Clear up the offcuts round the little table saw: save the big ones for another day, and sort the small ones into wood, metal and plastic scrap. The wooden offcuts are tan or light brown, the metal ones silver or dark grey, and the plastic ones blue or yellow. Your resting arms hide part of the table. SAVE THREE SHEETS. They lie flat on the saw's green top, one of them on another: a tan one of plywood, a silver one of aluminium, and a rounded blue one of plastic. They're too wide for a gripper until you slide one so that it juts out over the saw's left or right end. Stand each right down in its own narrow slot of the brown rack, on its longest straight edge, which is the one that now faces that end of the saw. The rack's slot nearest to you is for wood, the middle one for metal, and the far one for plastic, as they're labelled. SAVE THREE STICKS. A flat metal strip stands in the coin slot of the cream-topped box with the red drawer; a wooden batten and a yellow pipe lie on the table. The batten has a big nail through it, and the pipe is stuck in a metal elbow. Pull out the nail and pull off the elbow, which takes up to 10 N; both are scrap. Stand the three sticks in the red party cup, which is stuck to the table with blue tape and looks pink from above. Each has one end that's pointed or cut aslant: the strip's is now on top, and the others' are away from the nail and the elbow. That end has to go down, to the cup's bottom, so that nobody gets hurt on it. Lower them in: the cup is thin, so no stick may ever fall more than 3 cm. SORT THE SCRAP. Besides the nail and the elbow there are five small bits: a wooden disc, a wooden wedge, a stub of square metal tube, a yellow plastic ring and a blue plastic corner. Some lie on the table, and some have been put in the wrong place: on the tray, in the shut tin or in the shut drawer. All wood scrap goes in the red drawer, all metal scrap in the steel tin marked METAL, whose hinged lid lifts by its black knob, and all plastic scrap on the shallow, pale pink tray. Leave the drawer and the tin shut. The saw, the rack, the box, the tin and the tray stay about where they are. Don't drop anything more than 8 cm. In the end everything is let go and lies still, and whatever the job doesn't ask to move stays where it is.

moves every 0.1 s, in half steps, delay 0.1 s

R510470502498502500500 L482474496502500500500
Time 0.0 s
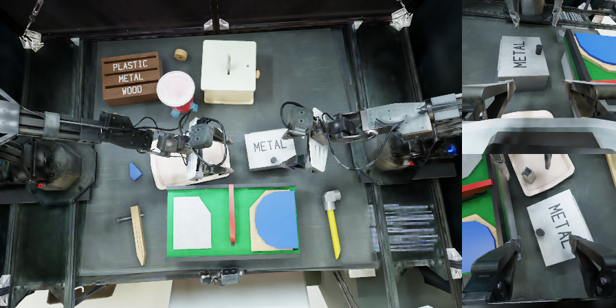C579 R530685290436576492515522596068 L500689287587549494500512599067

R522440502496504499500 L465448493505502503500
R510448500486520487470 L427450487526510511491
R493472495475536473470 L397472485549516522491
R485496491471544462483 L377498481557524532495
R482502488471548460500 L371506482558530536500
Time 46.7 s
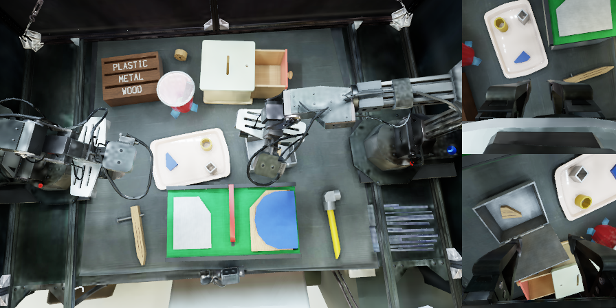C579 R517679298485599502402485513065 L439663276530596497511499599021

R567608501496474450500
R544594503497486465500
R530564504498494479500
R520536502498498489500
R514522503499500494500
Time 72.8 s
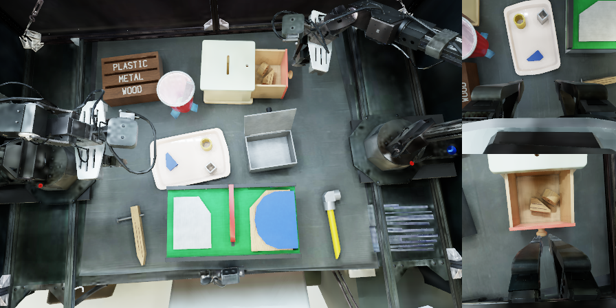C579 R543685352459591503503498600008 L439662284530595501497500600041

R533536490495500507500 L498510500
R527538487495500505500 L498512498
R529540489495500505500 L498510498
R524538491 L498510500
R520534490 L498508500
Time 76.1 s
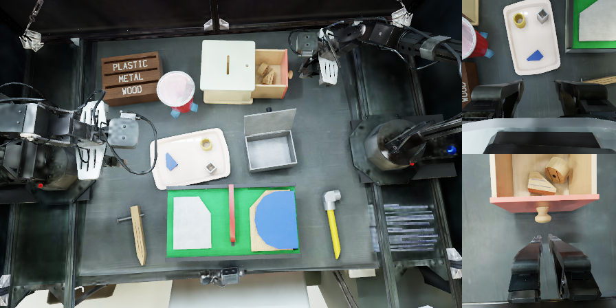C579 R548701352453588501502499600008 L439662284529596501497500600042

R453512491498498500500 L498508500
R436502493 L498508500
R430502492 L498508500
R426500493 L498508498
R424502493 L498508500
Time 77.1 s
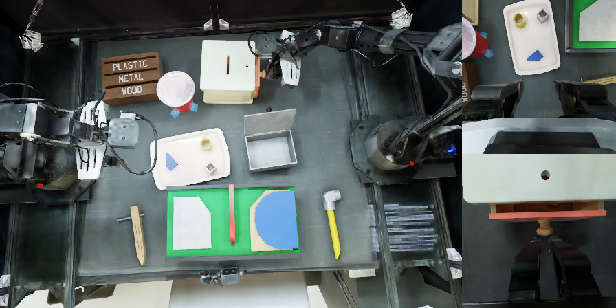C579 R524702352453588501501500600008 L439662284529596501497500600042

R469500494 L498508500
R473500493 L498508498
R473500493 L498508500
R481502492 L498508500
R485496491 L498506500
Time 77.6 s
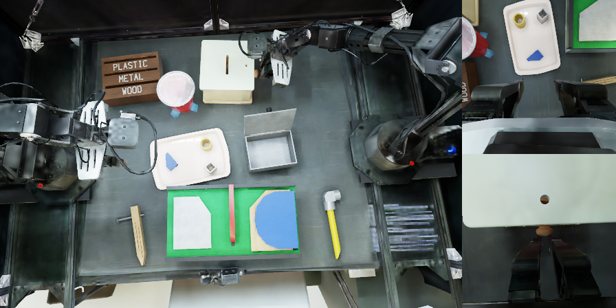C579 R518703352453588501502500600008 L439662284529596501497500600042

R491498492 L498508500
R498498489 L498506500
R504498491 L498506500
R511502488 L498506500
R516502491 L498506500
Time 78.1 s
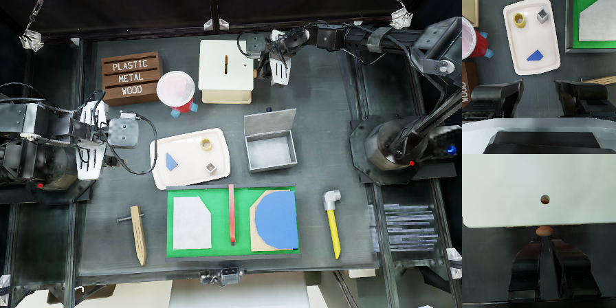C579 R518703352453588501501500600008 L439662284529596501497500600042

R518500491 L498508500
R520498494 L498506500
R516498493 L498508500
R510498492 L498506500
R507498493 L498508500
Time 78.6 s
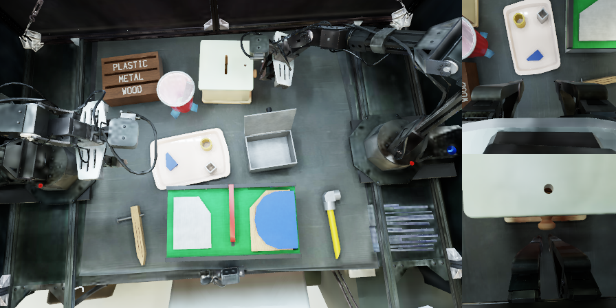C579 R520703351453588501501500600008 L439662284529596501497500600042

R507498495 L498506500
R507496495 L498506500
R505496493 L498506500
R505498493 L498508498
R505498493 L498508500
R505496493 L498508500
R505496493 L498508500
R505498493 L498508500
R505496495 L498506500
R505496495 L498508500
R518470493500502500500 L498508500
R530446492500504500500 L498506498
R540412463493518507540 L498508500
R544394435487532512540 L498508500
R542386413484540517531 L498508498
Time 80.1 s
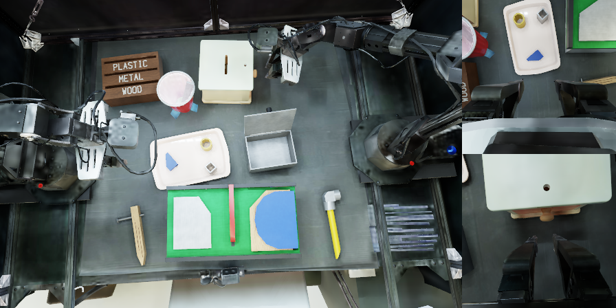C579 R525689348450586503513503599040 L439662284529596501497500600042

R540390402484540519512 L498508498
R542412392476540518500 L498508500
R544432391470540516500 L498508500
R549466387463540511500 L498508500
R552488384458540506500 L498508500
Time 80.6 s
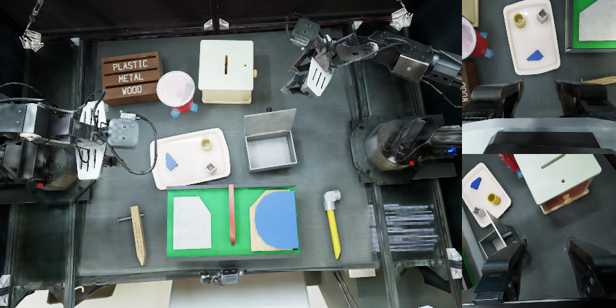C579 R533670329440580508542523588052 L439662284529596501497500600042

R554504382455538501500 L498508500
R555514380453534499500 L498508498
R554518382452530494500 L498506500
R556518385453528492500 L498508500
R556518385455522491500 L498506500
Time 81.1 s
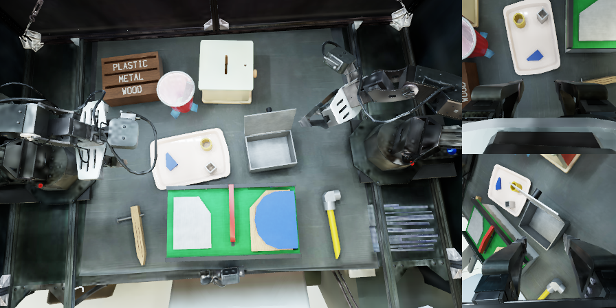C579 R545667302438579496566555551052 L439662284529596501497500600042

R557520381456516487500 L498508500
R552524384460510476500 L498508500
R548530385464508466500 L498508500
R550552394477508454500 L498508500
R551572400486508446500 L498508500
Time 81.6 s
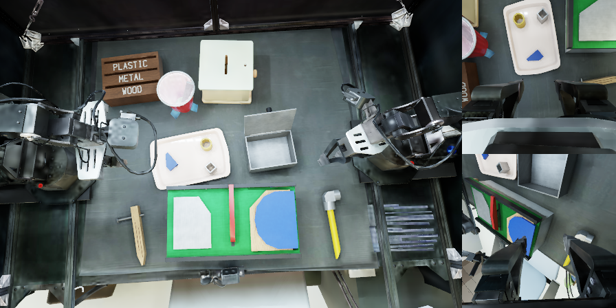C579 R556671276451584477582554521052 L439662284529596501497500600042

R551598410507508436500 L498506500
R549614418522512429500 L498508500
R546620426535512436500 L498508500
R541616437541512447500 L498506500
R531590466531504467500 L498508500
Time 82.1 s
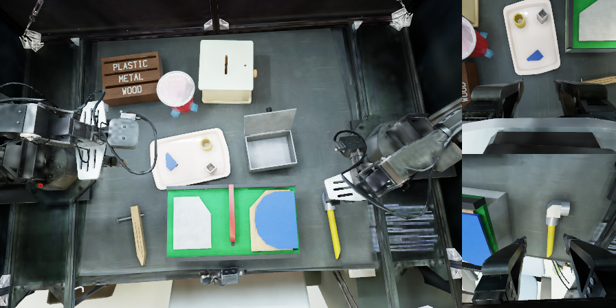C579 R565693258494599492599507512052 L439662284529596501497500600042

R524564493520500484500 L498508500
R511534506509500494500 L498508500
R511520508507500497500 L498508500
R513514509505498497500 L498508500
R511512508 L498508500
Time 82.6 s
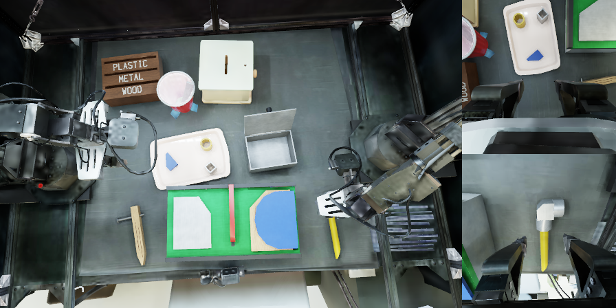C579 R566700256499600498599501512052 L439662284529596501497500600042

R513512509505498497500 L498508500
R513510509505498497500 L498508500
R512512511505498497500 L498508500
R512512511505498497500 L498506500
R513512509505498497500 L498508500
R511510508 L498508500
R512512511505498497500 L498508500
R512512511505498497500 L498508500
R512512511505498497500 L498508500
R513510509505498497500 L498508500
R514512511505498497500 L498508500
R515530515507498495500 L506504491494494489500
R515548517507500495500 L511500484490486478500
R515560515505500495500 L526488473480476459500
R514566513505498497500 L538480463470470447500
